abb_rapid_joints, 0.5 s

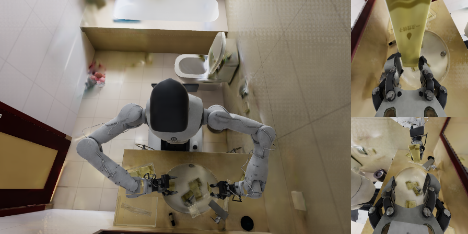R joints 15 -40 -19 -106 -14 -38 -1, 364 25 315, -9 96 -28, 99 10 3, 76. L joints 37 -18 -25 -87 81 -54 45, 388 247 200, 9 -90 -44, -97 2 -24, 43. Camera 387 19 1372, -39 -1 -92, -3 100 0
T_ROB_R: MoveAbsJ [14.6,-40.3,-19.2,-105.8,-13.7,-38.0,-1.1], vmax, fine, tool0;
T_ROB_R: g_MoveTo 75.6;
T_ROB_L: MoveAbsJ [36.6,-17.7,-25.1,-87.1,81.4,-53.6,44.7], vmax, fine, tool0;
T_ROB_L: g_MoveTo 42.5;

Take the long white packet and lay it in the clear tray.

T_ROB_R: MoveAbsJ [14.9,-40.5,-19.6,-105.7,-13.7,-37.8,-1.2], vmax, fine, tool0;
T_ROB_R: g_MoveTo 75.1;
T_ROB_L: MoveAbsJ [40.9,-30.7,-18.5,-91.6,59.9,-42.2,42.5], vmax, fine, tool0;
T_ROB_L: g_MoveTo 32.5;
